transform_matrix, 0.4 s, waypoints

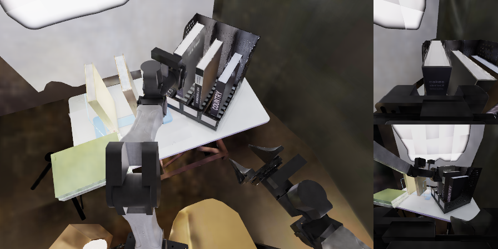R 304 40 165, 70 71 -8, 72 -70 0, 74. L 583 281 162, 93 -32 -19, -33 -94 -1, 29. Camera 93 168 744, 44 8 -90, 19 -98 0
right matrix: 0.053 0.717 0.696 0.304 0.061 -0.698 0.714 0.040 0.997 0.004 -0.080 0.165; gripper: 0.074
left matrix: 0.170 -0.329 0.929 0.583 -0.074 -0.944 -0.321 0.281 0.983 -0.014 -0.185 0.162; gripper: 0.029

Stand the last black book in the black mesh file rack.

right matrix: 0.052 0.717 0.695 0.304 0.060 -0.697 0.715 0.040 0.997 0.004 -0.079 0.165
left matrix: 0.202 -0.321 0.925 0.586 -0.068 -0.947 -0.314 0.280 0.977 0.000 -0.214 0.135; gripper: 0.000
